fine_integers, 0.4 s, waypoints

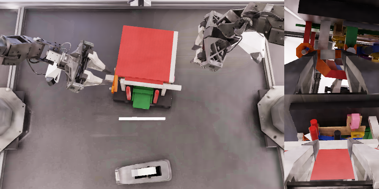R 157 -145 158, 6 35 -94, -99 16 0, 37. L 117 110 81, -18 -84 -51, 98 -13 -14, 30. Camera -161 14 798, 30 -2 -96, -1 -100 1
15702,-14535,15793,-18485,21659,3359,3665,11689,10959,8148,16940,16130,-10981,3016

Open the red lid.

15688,-14559,15744,-18404,21724,3482,3664,11847,12652,8761,17003,16254,-11013,3194
